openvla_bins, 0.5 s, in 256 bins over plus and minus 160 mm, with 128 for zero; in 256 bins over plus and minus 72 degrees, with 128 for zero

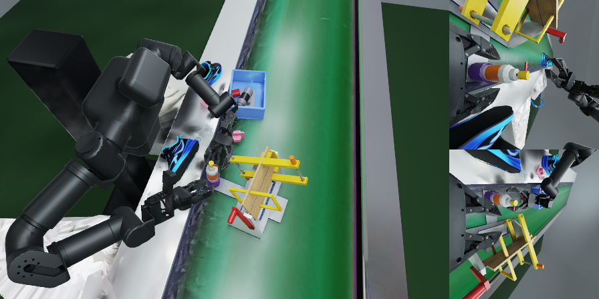R -61 142 1056, 69 -26 68, 72 36 -59, 42. L -49 80 1243, -34 92 -17, -93 -32 17, 76. Camera 1197, -1 -52 -86

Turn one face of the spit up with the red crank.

153 179 64 99 137 113 100 114 54 97 131 72 141 94
